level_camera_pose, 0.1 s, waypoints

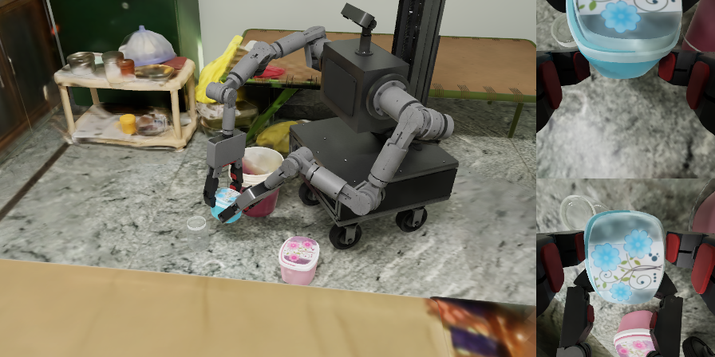R -190 1191 1598, -10 99 -8, 65 13 75, 102. L -144 1236 1548, -49 78 40, 72 10 69, 83. Camera 1402, 0 56 83, 100 0 0
R452798650490599492565513575102 L464809637451578540572510569083

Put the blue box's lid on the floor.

R452798650489599491564514576086 L464809637451578540572510569066
